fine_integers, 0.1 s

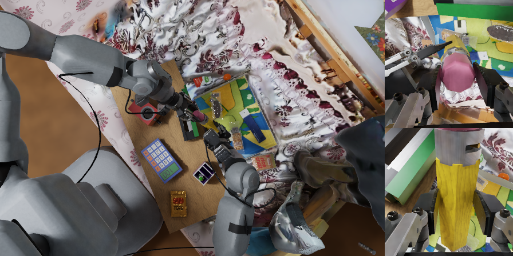R 521 -25 193, 17 62 -77, 96 5 26, 37. L 503 27 249, 25 -60 -76, 45 76 -46, 36. Camera 438 -45 1390, 2 5 -100, 78 -63 -1
52101,-2519,19347,-17696,-20472,-8906,3665,50263,2712,24874,5224,25765,-8124,3585

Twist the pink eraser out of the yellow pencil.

52113,-2534,19337,-17701,-20471,-8904,0,50296,2747,24865,3162,26465,-8643,0
